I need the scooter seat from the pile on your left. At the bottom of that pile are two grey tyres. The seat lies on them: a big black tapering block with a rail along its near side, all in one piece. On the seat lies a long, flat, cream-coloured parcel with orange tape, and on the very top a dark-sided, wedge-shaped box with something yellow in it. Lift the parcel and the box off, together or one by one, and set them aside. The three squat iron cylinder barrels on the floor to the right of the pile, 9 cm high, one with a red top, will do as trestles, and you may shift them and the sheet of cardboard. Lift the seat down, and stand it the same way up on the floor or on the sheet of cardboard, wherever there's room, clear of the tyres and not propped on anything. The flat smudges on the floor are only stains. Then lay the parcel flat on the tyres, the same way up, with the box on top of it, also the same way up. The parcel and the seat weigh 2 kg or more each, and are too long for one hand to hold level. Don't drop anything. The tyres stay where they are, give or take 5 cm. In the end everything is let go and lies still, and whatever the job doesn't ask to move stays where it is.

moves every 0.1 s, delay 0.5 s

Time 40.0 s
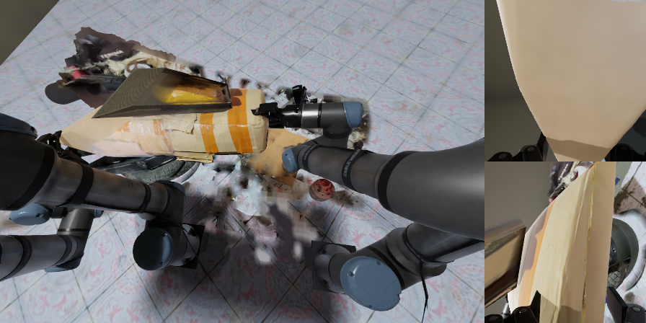C567 R501630351408531525534593510068 L324630338470523593507597478056

R523499488501503500490 L523501508500503500490
R523499488501503500490 L523501508500503500490
R523499488500503500490 L523500508500504500490
R519499490 L519500506
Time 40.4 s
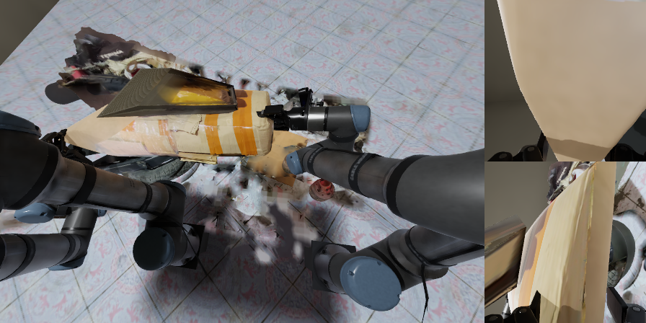C567 R506630349409531527534593509068 L328630340472523593506597478056

R519499490500502500490 L519500506500503500490
R519499489501503500490 L520500507
R521499489 L521500507500503500490
R522499488501503500490 L523500508500503500490
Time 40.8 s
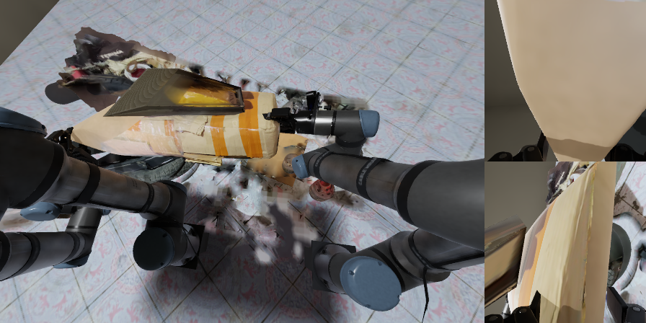C567 R510631346410531529535593508068 L333630342474523594506597477056

R522500488501503500490 L523500508500503500490
R523500487501503500490 L524500508500503500490
R523500487501503500490 L524500508500503500490
R523499487500503500490 L524500508500503500490
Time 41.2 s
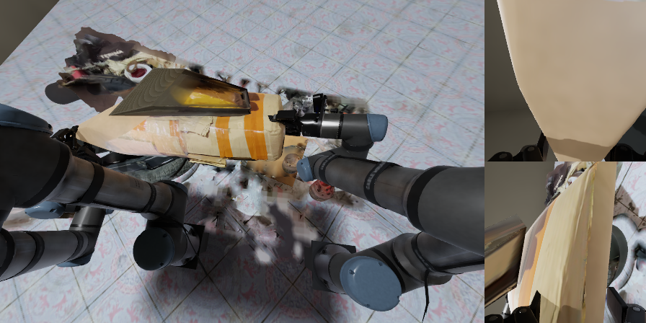C567 R516631344410531532535593507068 L338630344477523595505597477056

R518499489 L519500506
R518499489500503500490 L519500507500503499490
R519499489 L520500507500503500490
R520500488500503500490 L522501507500503500490
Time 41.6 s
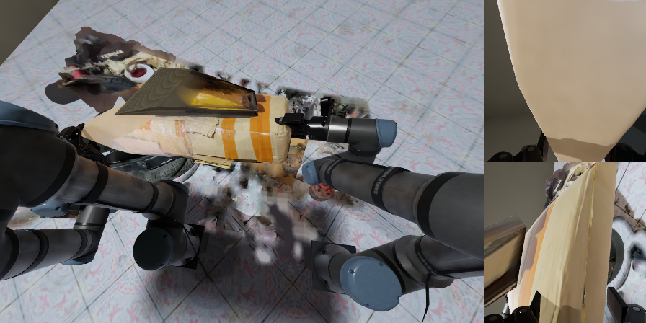C567 R521631341411531534535593507068 L343630346479523595504597477056

R522500487501503500490 L523501508500503500490
R522500487501503500490 L524501508500503500490
R522500486501503500490 L524500508500504500490
R522500486501503500490 L524500508500504500490
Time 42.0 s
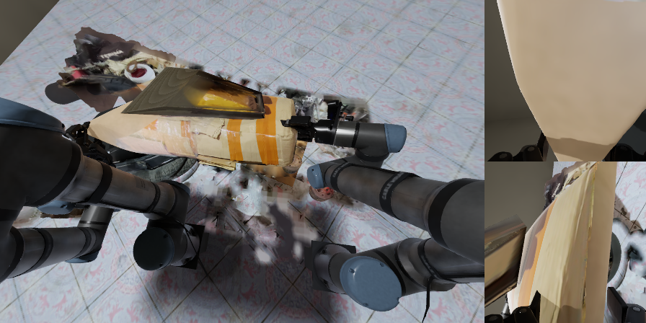C567 R525631339412531536535593506068 L348630347481523595504597477056

R522500486501503501490 L524500508500504500490
R519499489 L520500507
R519499489500503500490 L521500507
R519499489500503500490 L521500507500502500490
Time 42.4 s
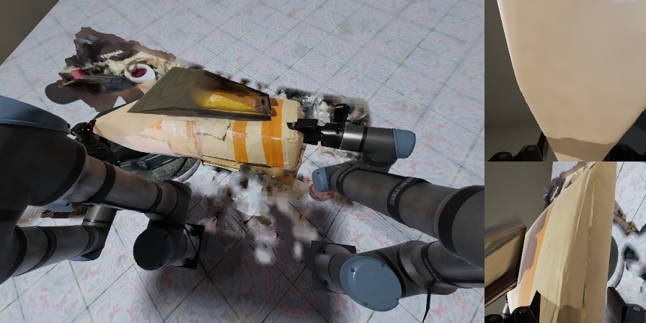C567 R530631337413531538535593505068 L353630350484523596503597477056

R520500488500503500490 L522501507500503500490
R520500487500503500490 L523501507500503500490
R521501487500503500490 L524501507500503500490
R521501487500503500490 L524500507500503500490
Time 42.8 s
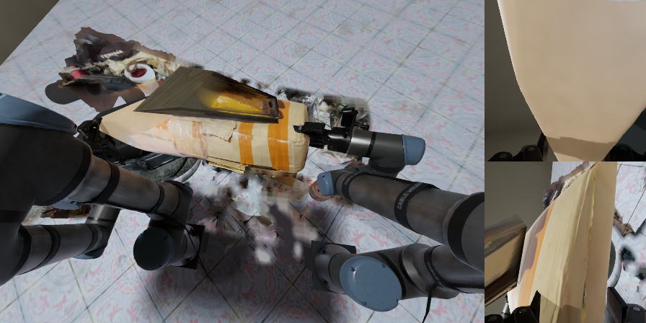C567 R535631334414531540535594504068 L359630352487523596502597477056

R521501487500503500490 L524500508499503500490
R521501487500503500490 L525500508499503500490
R517501489 L520500506
R517501489500503500490 L520501506500503499490
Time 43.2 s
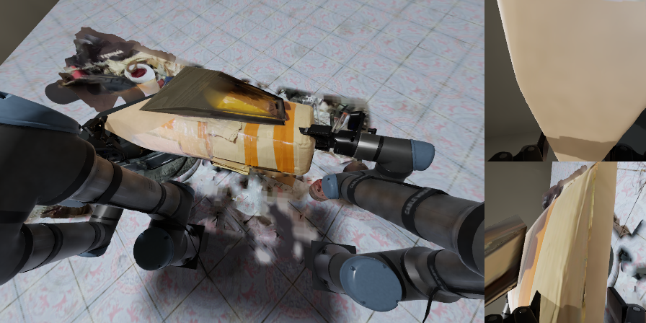C567 R540631331415531542535594503068 L364630353489523597501597477055

R517501489 L520501506
R519501488500503500490 L522502506500503499490
R520501488500503500490 L523502506
R521501488500503500490 L524502506500503500490
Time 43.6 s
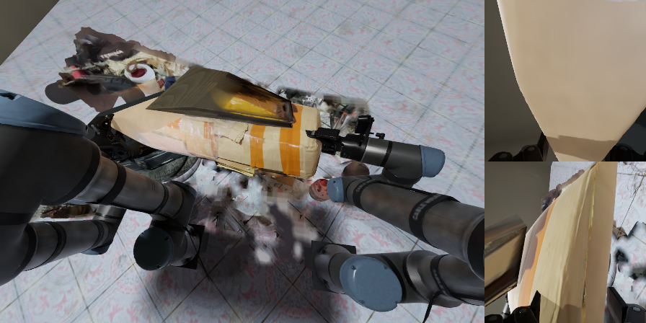C567 R545632329416531545535594502068 L369630356491524597500597476055

R521501488500503500490 L525502507499503500490
R521502487500503500490 L525502507499503500490
R521502487500503500490 L525502507499503500490
R517501489 L520502505
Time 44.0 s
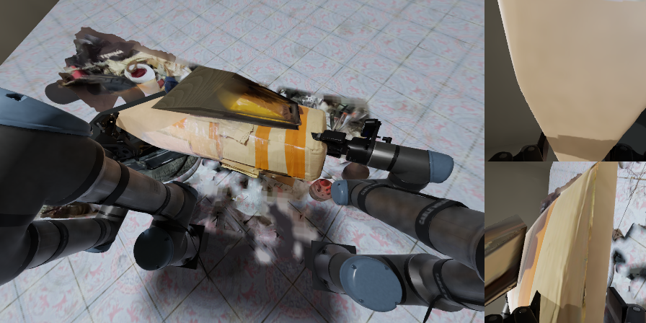C567 R549632327417531546535594501068 L374630357494524597500597476055

R516501490 L520502505
R517502490500502500490 L520503504500502500490
R518502490 L521504505
R519502489500503500490 L523504505500503500490
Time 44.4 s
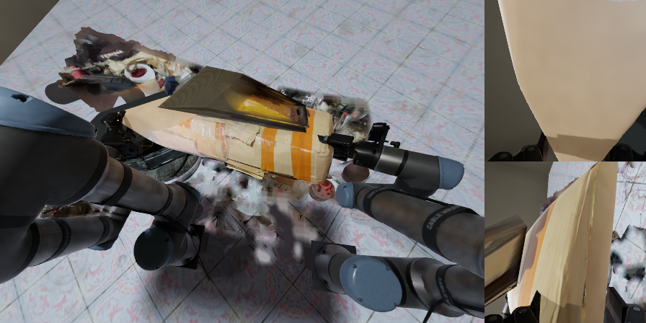C567 R554632324418531548535594500068 L380631359496524597499597476055

R520503489 L524504505
R520503489500503501490 L524504505500503500490
R520503489 L525504505
R520503489500503500490 L525504505499503500490
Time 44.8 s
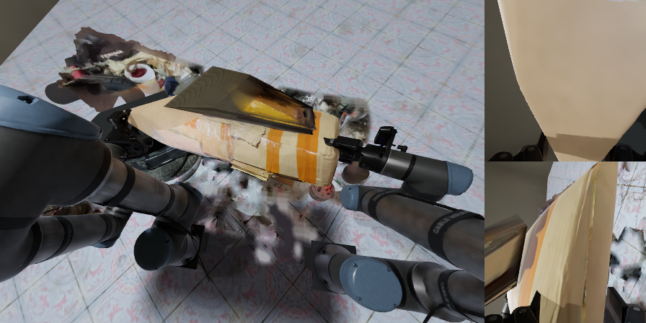C567 R558633322419531550535594499068 L385631360498524597499597476055

R517502490 L520503504
R517502490 L520504504
R517502490500502500490 L521504504
R518503490 L522505504499502499490
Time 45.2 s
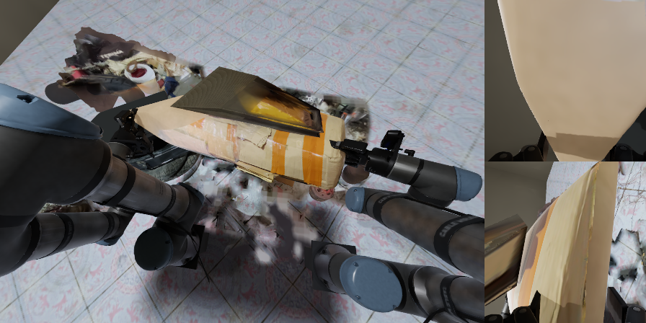C567 R563633320420531552535594498069 L390632362500524597498597476055

R519504490500502500490 L523506504
R520504490 L524506503
R520504490500502500490 L524506503500502499490
R520504490 L524506503
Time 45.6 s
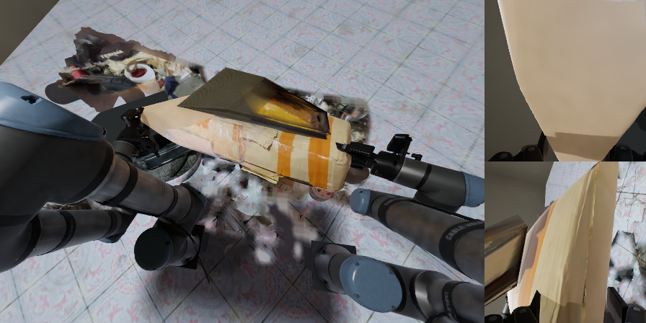C567 R567634318421531553535594497069 L395633363502525597497597475055

R520504490500502500490 L524506504500502500490
R517503491 L520505503
R517503492499502500490 L520506503499502500490
R517504492 L520506503
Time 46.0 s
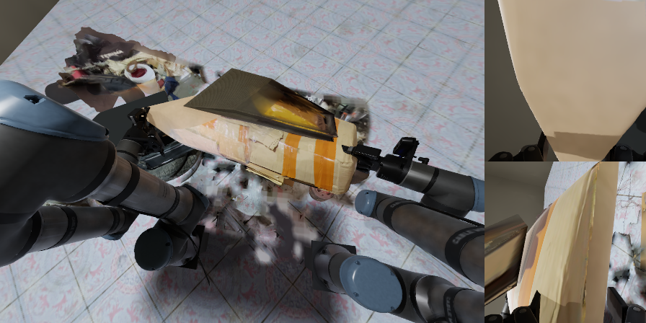C567 R572635316422531554535594497069 L401634364503525597497597475055

R518504492500502500490 L522507503
R519505492 L523507503499502500490
R520505492500502500490 L523508502
R520505492 L524508502
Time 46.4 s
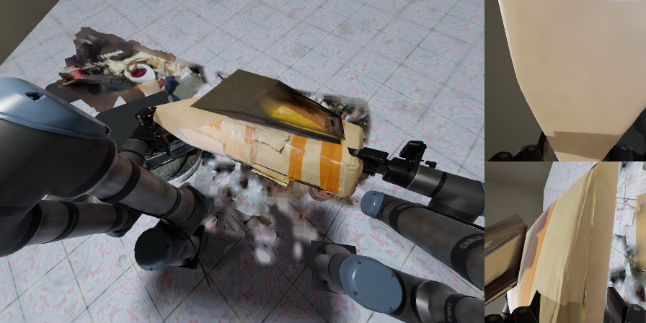C567 R576636315423531555535594496069 L406635365505525597497597475055

R520505492500502500490 L524508502499502499490
R520505492 L524508503
R517504493 L520507502
R517504493500502500490 L520507502
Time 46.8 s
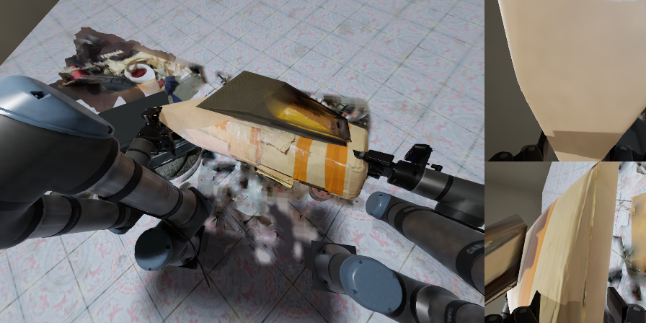C567 R580637313423532556535594495069 L411636366506525597496597475055

R517505493 L520508502500502500490
R517505493 L521508502
R518506493500502500490 L522509503
R519506493 L523509503500502500490
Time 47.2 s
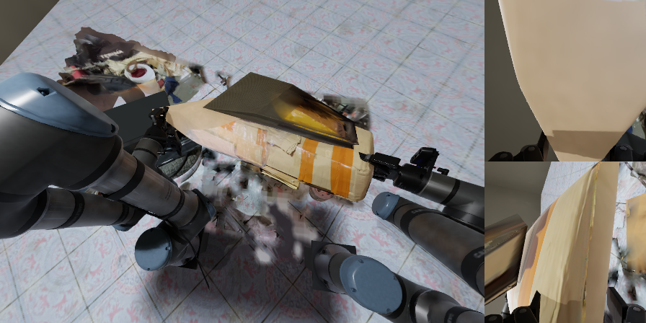C567 R585639311424532557535594494069 L417638367508526596496597474055

R519507493 L523509503
R519507493501502500490 L523510502
R519507493 L523510502499502500490
R516505494 L519508502
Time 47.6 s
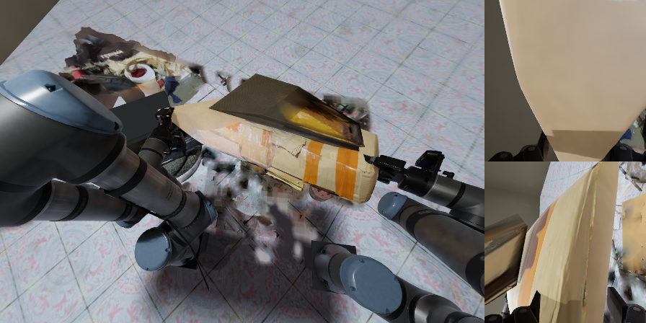C567 R589641310425532558535594493069 L422640368509526596496597474055

R516506494 L519509502
R516507494500502500490 L519509502
R516508494 L520511502500502500490
R517509494 L521512502
